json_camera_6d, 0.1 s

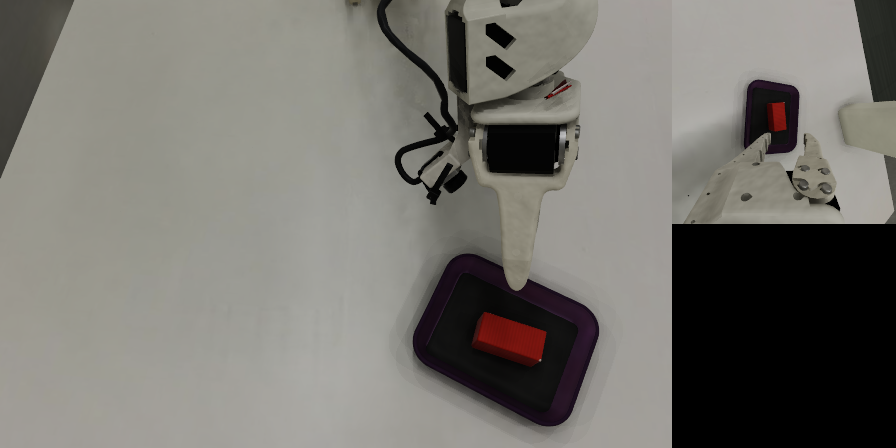R 105 12 306, 15 85 50, -38 52 -76, 32. Camera 379, -3 -42 -91
{"arm": {"position": [0.105, 0.012, 0.306], "rotation": [0.911, 0.077, -0.404, -0.383, 0.519, -0.764], "gripper": 0.032}}

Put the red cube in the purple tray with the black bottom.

{"done": true}
